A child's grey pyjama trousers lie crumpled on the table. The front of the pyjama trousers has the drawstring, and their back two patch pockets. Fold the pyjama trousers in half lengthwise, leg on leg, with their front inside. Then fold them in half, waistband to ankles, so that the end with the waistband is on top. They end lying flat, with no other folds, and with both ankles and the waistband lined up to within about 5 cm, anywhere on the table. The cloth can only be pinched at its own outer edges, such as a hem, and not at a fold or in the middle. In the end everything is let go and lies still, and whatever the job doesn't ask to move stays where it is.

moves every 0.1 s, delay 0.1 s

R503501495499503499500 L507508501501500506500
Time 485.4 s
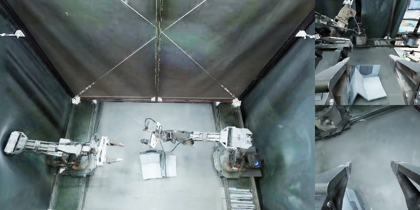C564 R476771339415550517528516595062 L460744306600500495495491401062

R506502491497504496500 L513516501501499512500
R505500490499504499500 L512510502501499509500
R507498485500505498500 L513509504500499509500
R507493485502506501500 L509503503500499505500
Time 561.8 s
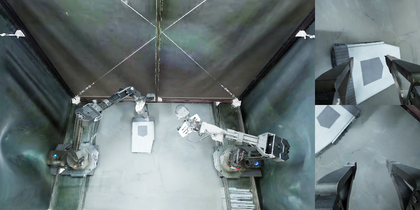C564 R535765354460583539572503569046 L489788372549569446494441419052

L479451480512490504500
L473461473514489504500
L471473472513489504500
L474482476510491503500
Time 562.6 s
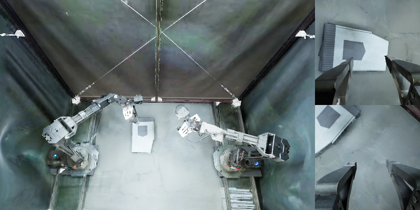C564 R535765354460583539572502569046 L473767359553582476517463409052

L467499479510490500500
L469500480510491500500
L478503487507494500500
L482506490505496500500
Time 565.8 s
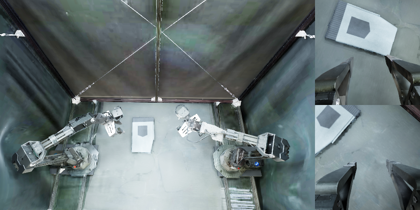C564 R535765354460583539572502570046 L452767347557582507534483408052

hold
hold
hold
hold
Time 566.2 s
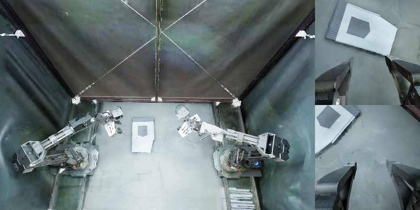C564 R535765354460583539572502570046 L452767347557582507534483408052

done
